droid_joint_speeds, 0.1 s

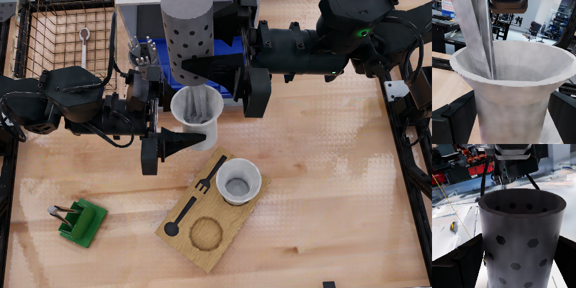R joints 10 81 58 30 12 -168, -40 1 390, 5 99 13, -97 2 22, 58. L joints -11 88 43 37 -9 -14, -74 4 237, -5 -99 -13, -97 2 22, 58. Camera -312 -15 791, 33 -1 -94, -7 -100 -1

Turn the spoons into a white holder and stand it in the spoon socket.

[-0.06, -0.04, -0.14, 0.15, 0.07, 0.36, 0.45, -0.07, 0.01, -0.03, 0.05, 0.00, 0.00, 0.45]
